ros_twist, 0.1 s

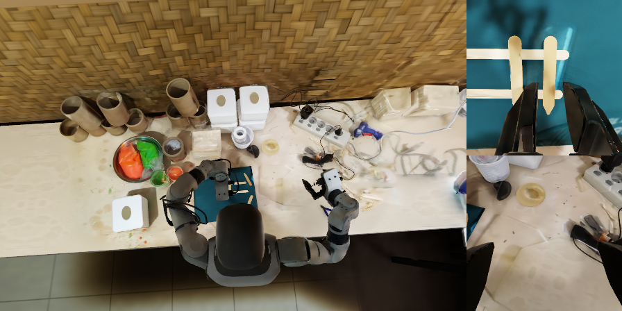R 240 -274 199, 73 33 -60, 38 -92 -4, 82. L 248 70 27, -18 0 -98, -4 100 1, 20. Camera 45 23 1089, 30 0 -95, -3 -100 -1

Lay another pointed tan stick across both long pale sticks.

right_twist: {linear: {x: 0.001, y: 0.020, z: -0.009}, angular: {x: -0.01, y: 0.07, z: 0.20}}
right_gripper: {position: 0.077}
left_twist: {linear: {x: -0.023, y: 0.106, z: 0.176}, angular: {x: -0.01, y: -0.10, z: 0.30}}
left_gripper: {position: 0.061}
